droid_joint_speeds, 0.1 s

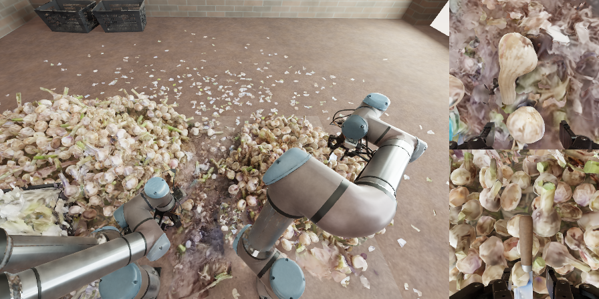R joints 43 -79 89 -99 -90 -12, 479 -595 237, -1 0 -100, 57 82 0, 45. L joints 42 -110 152 -133 -90 -176, 266 174 36, 0 0 -100, -78 -63 0, 80. Camera -67 -54 964, 63 -2 -78, -2 -100 1

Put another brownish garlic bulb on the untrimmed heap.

[0.00, 0.00, 0.00, 0.00, 0.00, 0.00, 0.49, 0.00, 0.15, 0.06, -0.21, 0.00, 0.00, 0.10]
